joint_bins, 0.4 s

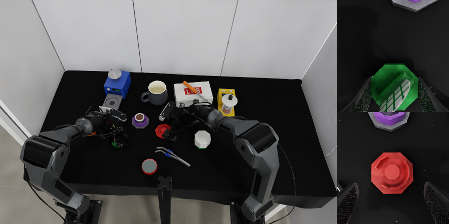R joints 35 105 -66 26 30 -48, 323 -10 53, 23 48 -85, 90 -44 -1, 82. L joints -19 88 -45 -3 37 11, 278 204 21, 20 -12 -97, -46 -89 2, 56. Camera -243 -19 961, 58 1 -81, 2 -100 0

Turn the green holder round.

128 128 128 128 128 128 211 140 131 125 103 134 211 115
